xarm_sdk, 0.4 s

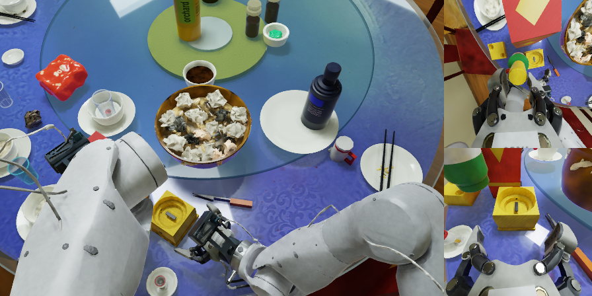R 434 103 56, 67 69 -28, 71 -70 -1, 125. L 423 221 298, 33 23 -92, 57 -82 0, 39. Camera 137 77 900, 51 -9 -85, -18 -98 0
right.set_servo_cartesian([433.7, 102.8, 56.0, -179.0, -73.6, 44.5])
right.set_gripper_position(842)
left.set_servo_cartesian([422.5, 220.7, 297.8, 179.8, -23.6, 35.0])
left.set_gripper_position(264)

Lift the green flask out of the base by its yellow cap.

right.set_servo_cartesian([403.5, 59.9, 80.4, -182.3, -71.0, 52.9])
right.set_gripper_position(730)
left.set_servo_cartesian([397.2, 197.0, 303.1, 179.7, -24.1, 27.9])
left.set_gripper_position(0)
